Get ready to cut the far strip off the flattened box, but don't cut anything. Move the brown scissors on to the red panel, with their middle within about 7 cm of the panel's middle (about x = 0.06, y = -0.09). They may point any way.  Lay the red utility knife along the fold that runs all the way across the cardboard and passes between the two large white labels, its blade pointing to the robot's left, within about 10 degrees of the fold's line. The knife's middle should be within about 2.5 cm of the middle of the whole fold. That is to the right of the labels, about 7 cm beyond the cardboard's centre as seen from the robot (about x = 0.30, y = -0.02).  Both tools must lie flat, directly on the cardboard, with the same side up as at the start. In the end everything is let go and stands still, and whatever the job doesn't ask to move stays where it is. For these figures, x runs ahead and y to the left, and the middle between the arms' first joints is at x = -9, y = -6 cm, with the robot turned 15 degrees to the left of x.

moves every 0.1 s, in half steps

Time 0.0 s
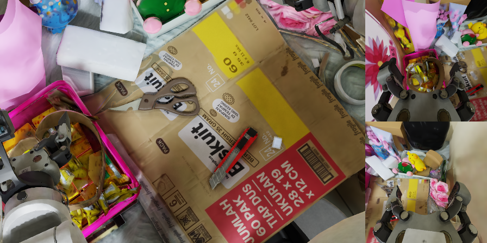C580 R543677346450556565578497563121e616675247 L437675278466558574591502541121e496671170

L522502518500500500492
L543502533500500500492
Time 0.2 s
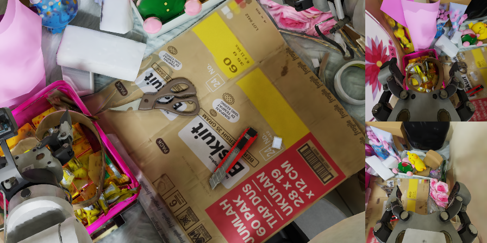C580 R543677346450556565578497563121e616675247 L440675280465558573591502542116e497671171

L575504558501502498480
L590506572500502500484
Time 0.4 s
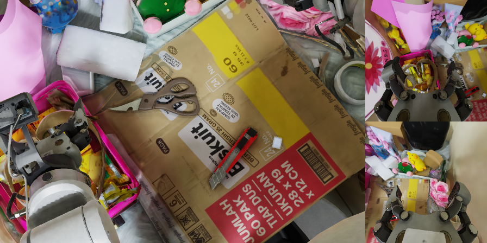C580 R543677346450556565578497563121e616675247 L447676285464559573591502542104e500671175

L603506580500504500475
L605504581501504498483
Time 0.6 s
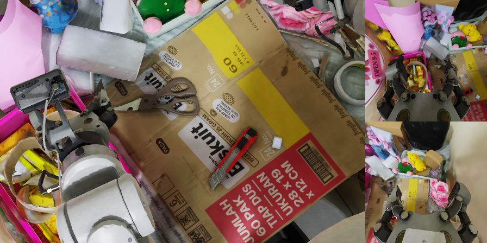C580 R543677346450556565578497563121e616675247 L456677293465559573591502542089e502671179

L588504566491522504482
L571506553481540512490
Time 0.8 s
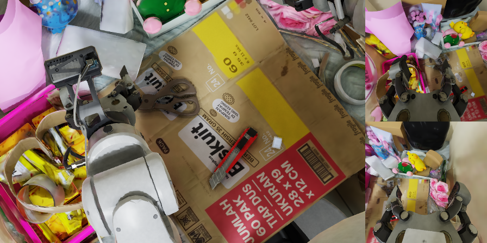C580 R543677346450556565578497563121e616675247 L465678299471562573595506532078e502671184

L552506546479542515486
L553510544476542516490
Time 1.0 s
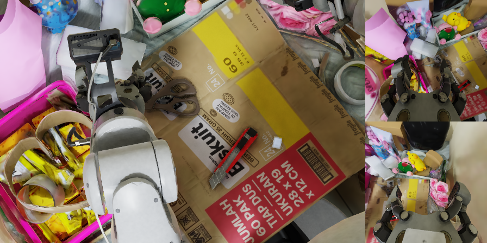C580 R543677346450556565578497563121e616675247 L471679303479567571598513516070e498671189

L552514541476542516486
L552520541477542514491
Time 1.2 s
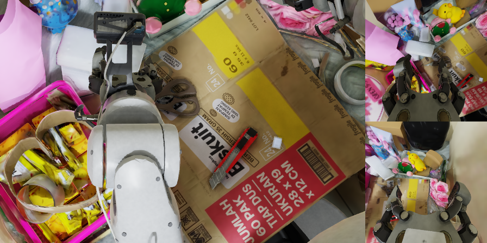C580 R543677346450556565578497563121e616675247 L477681307486572568598519499062e494670195

L545534534477542514486
L539542531477542514490
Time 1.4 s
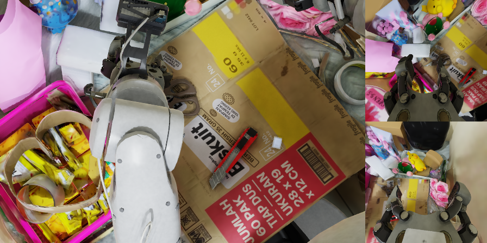C580 R543677346450556565578497563121e616675247 L481685311493577563596523482053e490668200

L523554516474542515491
L511562505474542515495
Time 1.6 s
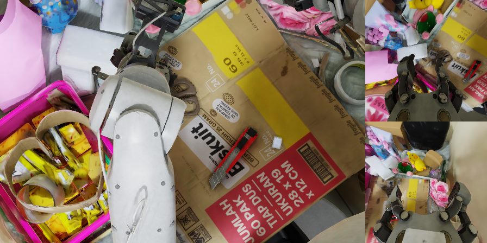C580 R543677346450556565578497563121e616675247 L484691312499582557590526465048e487667203

L497568493476540516500
L493568489476542516500
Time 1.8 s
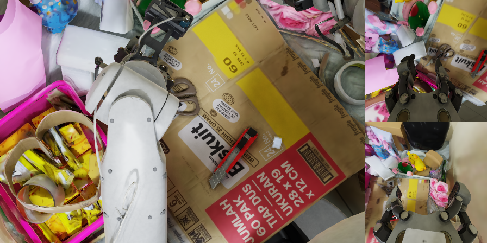C580 R543677346450556565578497563121e616675247 L484698311502587549582527449046e483665205

L491568488475542513500
L491566488475540513500e438468528
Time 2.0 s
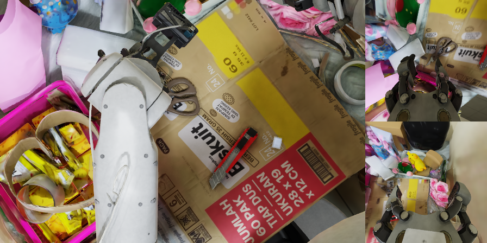C580 R543677346450556565578497563121e616675247 L484703310505590543574526438046e481664207

L491566485474540515500e436462531
L484566483474544519500
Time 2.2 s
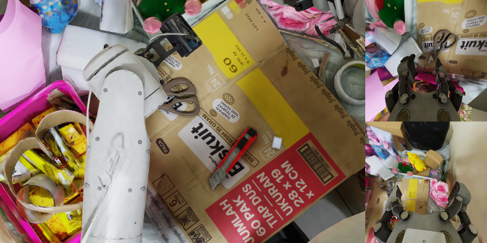C580 R543677346450556565578497563121e616675247 L483712308506595531559522422046e473659211

L488566485476542516500
L488566485474540515500e466454547
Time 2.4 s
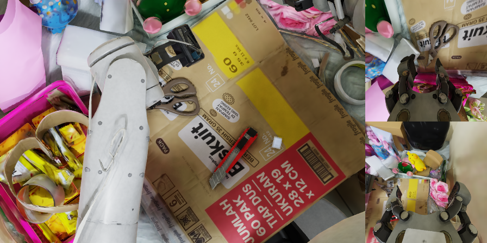C580 R543677346450556565578497563121e616675247 L482717307506597525549519415046e472657214

L490564487476540516500e450430558
L479558485478540517500
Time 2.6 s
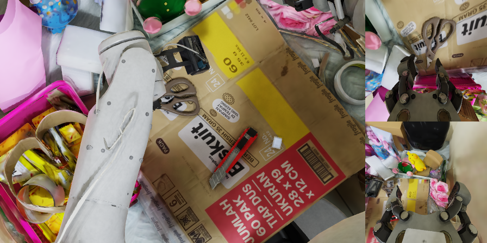C580 R543677346450556565578497563121e616675247 L483725305505599514532511406046e467649221

L476546485481530516500
L477532491486522515500
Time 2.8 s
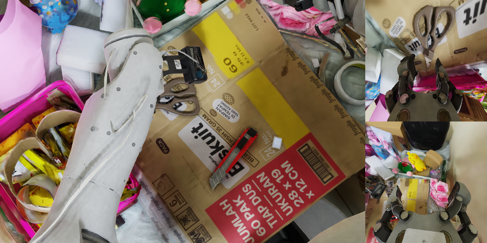C580 R543677346450556565578497563121e616675247 L481729304502600508524507403046e465644226

L491514499493512507500
L490502501
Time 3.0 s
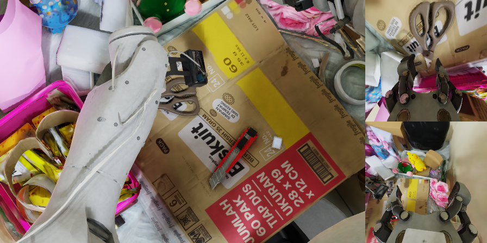C580 R543677346450556565578497563121e616675247 L481731304499600505519505402046e465640229

L496500500
L500500500
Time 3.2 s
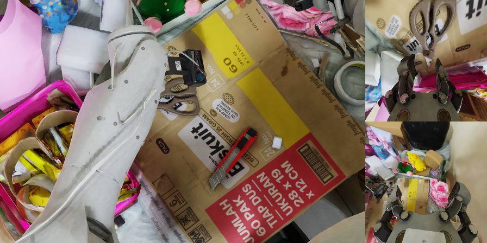C580 R543677346450556565578497563121e616675247 L480731304499600505519505402046e465640229

hold
L499520497498502499500
L497540493
